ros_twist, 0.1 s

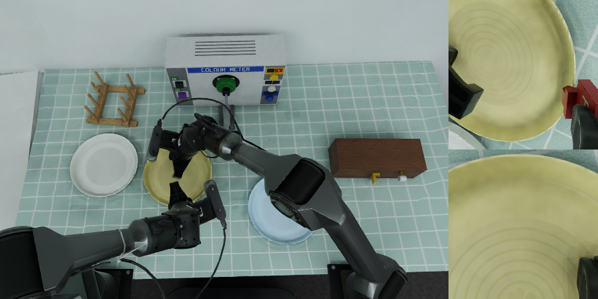R 329 150 17, 10 43 -90, 99 -16 4, 0. L 176 111 67, 36 15 -92, -88 -26 -39, 8. Camera 3 -5 858, 38 2 -92, 0 -100 -2

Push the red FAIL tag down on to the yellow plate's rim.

right_twist: {linear: {x: 0.000, y: 0.000, z: 0.000}, angular: {x: 0.00, y: 0.00, z: 0.00}}
right_gripper: {position: 0.000}
left_twist: {linear: {x: 0.005, y: 0.005, z: -0.015}, angular: {x: 0.00, y: 0.00, z: 0.00}}
left_gripper: {position: 0.000}
